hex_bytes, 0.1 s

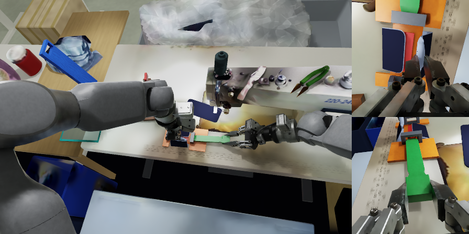R 49 850 320, -87 48 10, 13 2 99, 30. L -122 822 327, 7 100 -1, -10 0 -100, 8. Camera 870, -15 88 45, 99 16 0

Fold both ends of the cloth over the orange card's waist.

800800800800800800FFF800800800800800800BA9
